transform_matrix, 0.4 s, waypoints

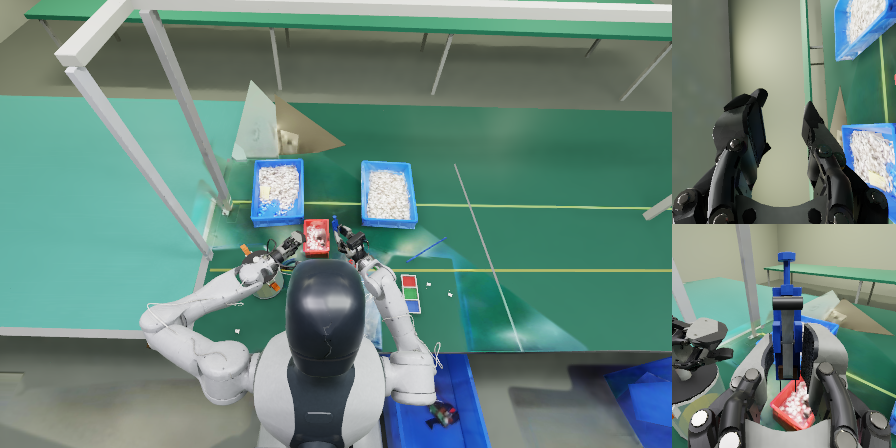R 510 -43 417, 74 64 19, 65 -76 0, 24. L 514 101 349, 71 -71 0, 4 4 -100, 28. Camera -108 -20 1408, 55 -1 -84, 2 -100 2
right matrix: -0.142 0.654 0.743 0.510 -0.123 -0.756 0.642 -0.043 0.982 0.000 0.188 0.417; gripper: 0.024
left matrix: -0.706 0.042 0.707 0.514 -0.706 0.038 -0.708 0.101 -0.056 -0.998 0.003 0.349; gripper: 0.028

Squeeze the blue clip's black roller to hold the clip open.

right matrix: 0.057 0.666 0.744 0.547 0.082 -0.745 0.662 -0.023 0.995 0.023 -0.097 0.414; gripper: 0.000
left matrix: -0.707 0.042 0.706 0.514 -0.705 0.038 -0.708 0.101 -0.056 -0.998 0.003 0.349
